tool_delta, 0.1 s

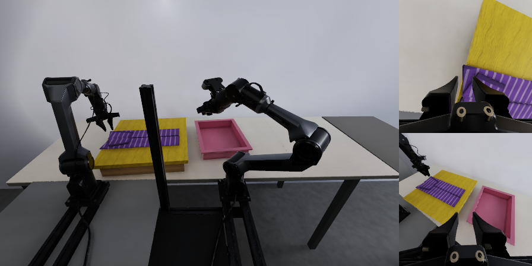R 32 305 686, -44 61 66, 83 1 55, 31. L -516 490 868, 6 99 12, 95 -9 29, 31. Camera 622, 0 52 86, 100 0 0

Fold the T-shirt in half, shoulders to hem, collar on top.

R500500500500500500501 L504502499500502499501
